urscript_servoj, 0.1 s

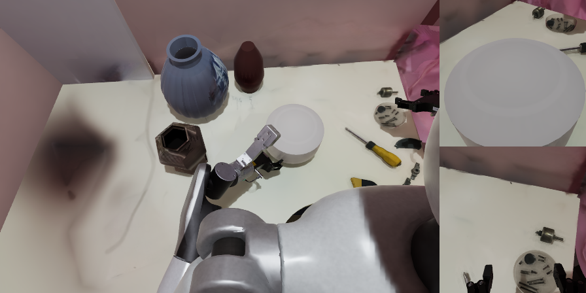R joints -12 60 0 -129 74 46 -24, 431 -249 181, 73 24 -64, 31 -95 0, 69. L joints 31 28 0 -126 2 32 -40, 309 141 71, 53 -57 -63, -75 -66 -4, 69. Camera 5 206 844, 39 12 -91, 3 -99 -11
servoj([-0.2049, 1.0538, 0.0045, -2.2527, 1.2877, 0.7951, -0.4197]) # right
rq_move(0) # right
servoj([0.5434, 0.4908, -0.0042, -2.2053, 0.0397, 0.5549, -0.6993]) # left
rq_move(0) # left

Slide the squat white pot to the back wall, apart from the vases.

servoj([0.4825, 0.4655, 0.0444, -2.1867, 0.0562, 0.5797, -0.6801]) # left
